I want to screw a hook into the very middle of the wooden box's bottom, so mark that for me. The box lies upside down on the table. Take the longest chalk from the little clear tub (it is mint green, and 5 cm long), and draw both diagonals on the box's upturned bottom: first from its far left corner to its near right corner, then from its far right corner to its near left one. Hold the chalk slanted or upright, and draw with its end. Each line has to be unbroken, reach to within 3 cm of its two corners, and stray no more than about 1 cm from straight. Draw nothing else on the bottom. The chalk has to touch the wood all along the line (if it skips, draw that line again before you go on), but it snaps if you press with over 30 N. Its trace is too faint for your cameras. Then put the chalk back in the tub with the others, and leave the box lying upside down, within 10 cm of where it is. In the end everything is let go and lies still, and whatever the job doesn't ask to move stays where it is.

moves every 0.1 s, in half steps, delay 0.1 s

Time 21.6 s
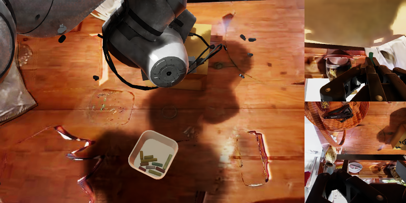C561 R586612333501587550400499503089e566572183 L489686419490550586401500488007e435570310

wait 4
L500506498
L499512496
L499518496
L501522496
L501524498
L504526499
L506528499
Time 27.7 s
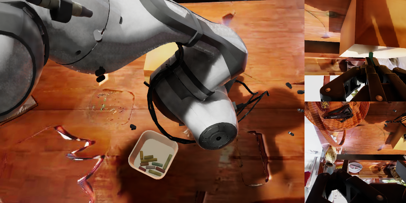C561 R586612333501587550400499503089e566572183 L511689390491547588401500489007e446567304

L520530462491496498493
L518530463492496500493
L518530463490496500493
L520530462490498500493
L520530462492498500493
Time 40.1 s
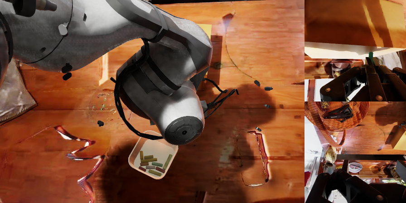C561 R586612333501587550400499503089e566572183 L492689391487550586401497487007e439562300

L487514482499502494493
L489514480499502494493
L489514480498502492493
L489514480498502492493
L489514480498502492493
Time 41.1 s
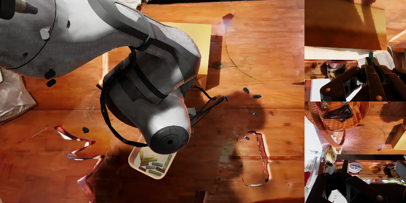C561 R586612333501587550400499503089e566572183 L486689386487550586401497487007e435559298

L489512480501502494493
L489512480501502494493
L489512480498502492493e476502504
L494500485498502492493e477496497
L500488490498502492493
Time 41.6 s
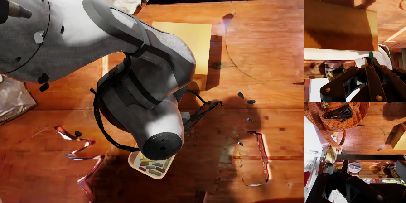C561 R586612333501587550400499503089e566572183 L483689384487550586401497487007e435558296

L505470495501502494493
L510452498501502494493
L513446501501502494493
L513444501
L511458502
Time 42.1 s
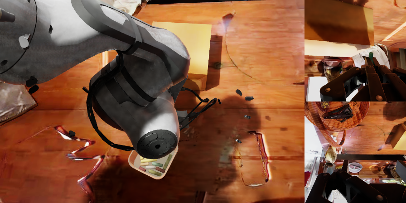C561 R586612333501587550400499503089e566572183 L482685383488551585401499487007e433555292

L510472500
L510486500
L511492502
L513496503
L513494503
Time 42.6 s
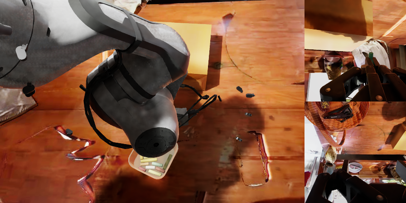C561 R586612333501587550400499503089e566572183 L482681383488550586401499487007e434553287

L512494505
L510494506
L508496506
L505498505
L503500503
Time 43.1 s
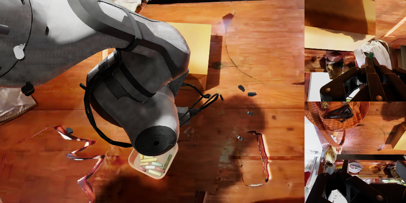C561 R586612333501587550400499503089e566572183 L483680383489550586401500488007e434553287

hold
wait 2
L502488489
L501474479
L501470471491494498493
L497472464483486498493
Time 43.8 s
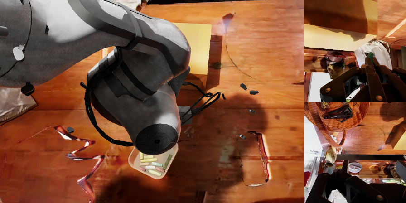C561 R586612333501587550400499503089e566572183 L484680382490552585401502487007e434552285

L493476454473480498493
L493482448468478497493
L494484444466476496493
L493488438464476496493
L492492434464474496493
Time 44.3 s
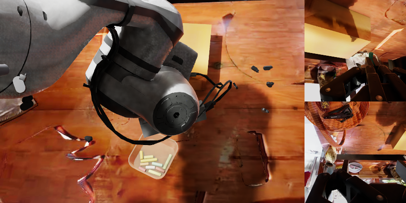C561 R586612333501587550400499503089e566572183 L486677372481571568404502471007e438548274

L489496431462474497493
L486500425462474497493
L483502424462476497493
L485504421469472493493
L486506419475470490493
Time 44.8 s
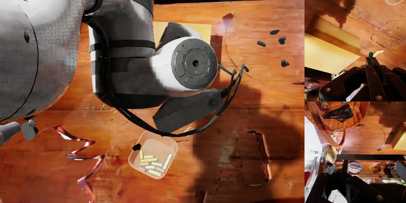C561 R586612333501587550400499503089e566572183 L487677361476586545411499455007e442546265

L488508417478466487493
L486508417480464486493
L482510420480464484493
L480512420480464484493
L480520425478462485493
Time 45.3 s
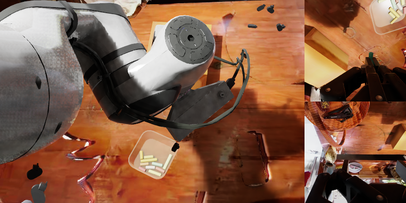C561 R586612333501587550400499503089e566572183 L488678349481594526424502436007e445546256

L480526429478462485493
L481536432476462485493
L484546434476462485493
L485564438478462487493
L490576443480464486493
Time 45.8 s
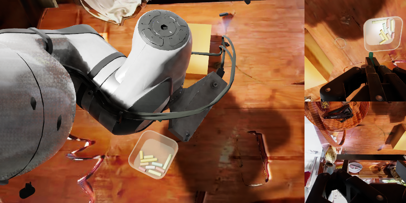C561 R586612333501587550400499503089e566572183 L487682339490599511444503417007e444545255

L496576450485468487493
L498576457485472489493
L498570466487476491493
L497562472488480493493
L494556477491482496493
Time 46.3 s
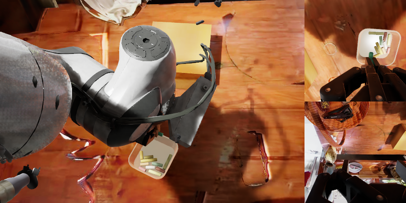C561 R586612333501587550400499503089e566572183 L488692335497600505459503409007e442546262

L493550479491486498493
L493540479492490500493
L493538479492492500493
L491536482494492499493
L491536482494492499493
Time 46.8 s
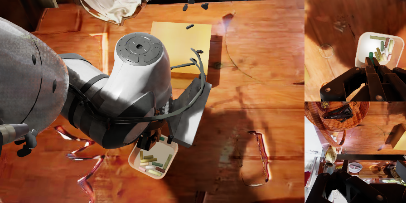C561 R586612333501587550400499503089e566572183 L488696335500600503465502406007e441547269

L491538482494492499493
L491534480492494502493
L491528480493496504493
L493522479495498503493
L493518481
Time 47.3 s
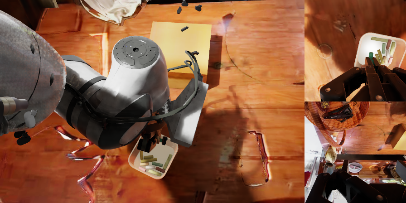C561 R586612333501587550400499503089e566572183 L488699335501600502468502405007e440548273

L494516483
L491516482495500503493
L491516482
L492512485
L496506491
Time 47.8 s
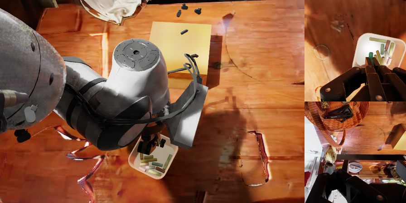C561 R586612333501587550400499503089e566572183 L487701333501600500469500405007e439548275

L499502494
hold
hold
hold
hold
L498496500
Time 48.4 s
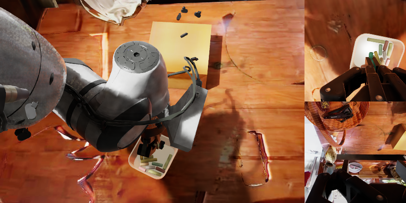C561 R586612333501587550400499503089e566572183 L487702332501600499468500405007e439548275

L496496501
L496496501
L496496501
L499496502
L499496502
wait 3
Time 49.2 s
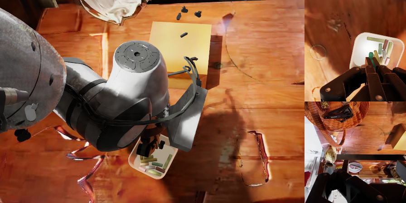C561 R586612333501587550400499503089e566572183 L487701333500600500468500405007e439548275

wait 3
L502514501
L505528503
L505540503
L509546504
L516548504
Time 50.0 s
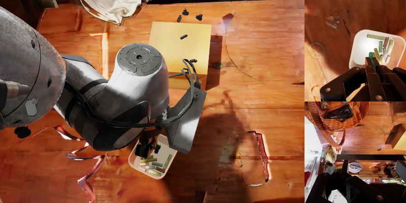C561 R586612333501587550400499503089e566572183 L485703333497600500468499405007e439549277

L520544505498500492493
L520538505500500492493
L520534505500500492493
L520532505501500494493
L520532505501500494493
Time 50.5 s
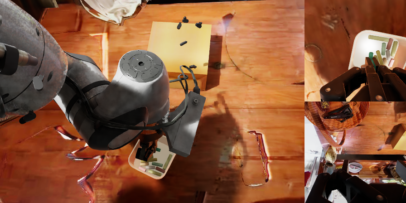C561 R586612333501587550400499503089e566572183 L485708333497600500468499405007e439552284

L520530505501500494493
L519524503500500492493
L517520504500500492493
L517514504500500492493
L516512504501500494493
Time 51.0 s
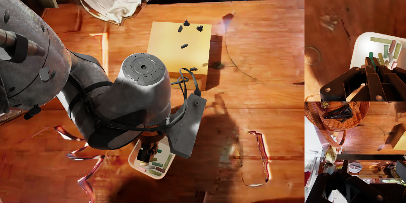C561 R586612333501587550400499503089e566572183 L485711333497600499468498405007e439553287

L516512504501500494493
L515512502501500494493
L513512501501500494493
L508510500
L504506501
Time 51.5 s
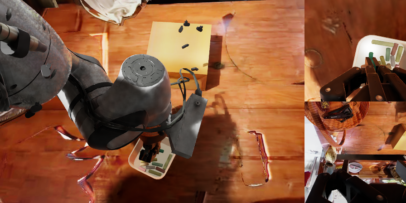C561 R586612333501587550400499503089e566572183 L487712333499600500468499405007e439554288

hold
hold
hold
hold
L498498499500500500514
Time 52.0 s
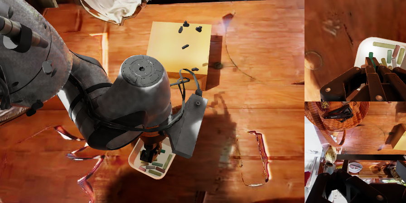C561 R586612333501587550400499503089e566572183 L487712333500600500468500405007e439555290

L498498499500500500506
L498498499500500500506
hold
hold
hold
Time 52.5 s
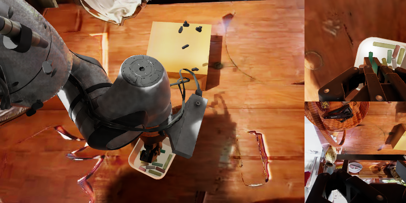C561 R586612333501587550400499503089e566572183 L487712334500600500468500405012e438554289

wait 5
L500482498
L500466498
L498434499
L491408498
L483384496501506506500
L476370494502506510500
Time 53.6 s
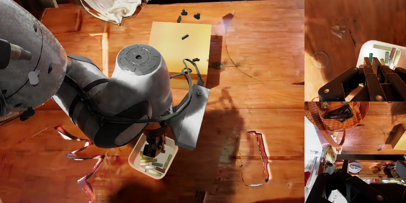C561 R586612333501587550400499503089e566572183 L491702334505600498471500404012e439551279

L473372492503506512500
L475378490505508511500
L481402490504506507540
L491422488501506504540
L497452486499506502540
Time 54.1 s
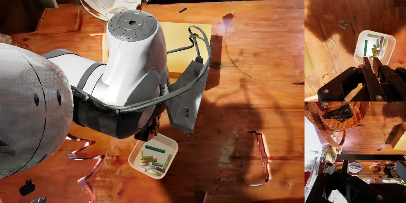C561 R586612333501587550400499503089e566572183 L487684335501600501470501405020e445546254

L501474487496506501535
L505488486496506499526
L509496485493504498518
L509496485493504498509
L509496485493504498500
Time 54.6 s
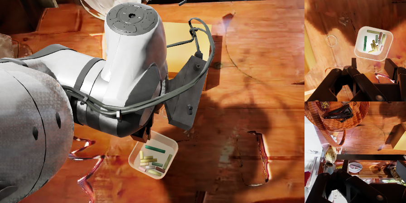C561 R586612333501587550400499503089e566572183 L486680335499600502470502405059e446546247

L510496489495504497500
L509496494
L506496499
L504496501
L503496503
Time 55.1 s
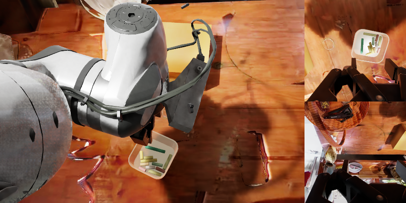C561 R586612333501587550400499503089e566572183 L487680333500600500468500405060e446546246

L500496502
L500498502
hold
hold
hold
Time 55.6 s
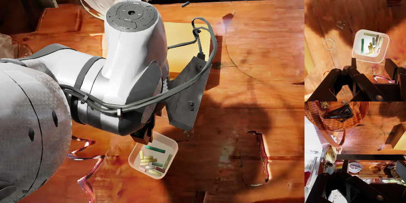C561 R586612333501587550400499503089e566572183 L487680333500600500468500405060e446546246

hold
hold
hold
hold
hold
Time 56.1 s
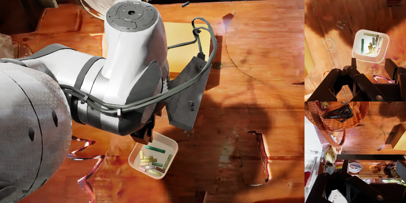C561 R586612333501587550400499503089e566572183 L487680333500600500468500405060e446546246

hold
hold
hold
hold
hold
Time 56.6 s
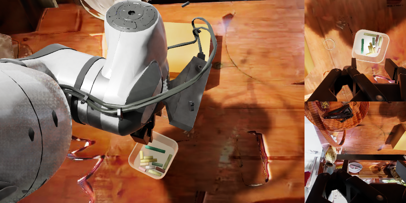C561 R586612333501587550400499503089e566572183 L487680333500600500468500405060e446546246

done
